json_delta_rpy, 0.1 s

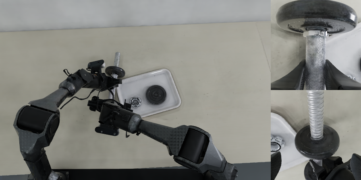R 279 93 117, 42 10 -90, 18 96 19, 99. L 400 92 46, 26 -47 -85, -12 -88 45, 24. Camera 9 -9 982, 36 0 -93, -2 -100 -1

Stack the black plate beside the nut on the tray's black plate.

{"right": {"position": {"x": 2.3, "y": 1.4, "z": -13.4}, "rotation": {"roll": -0.1, "pitch": 0.1, "yaw": -0.1}, "grip": 1.00}, "left": {"grip": 0.00}}
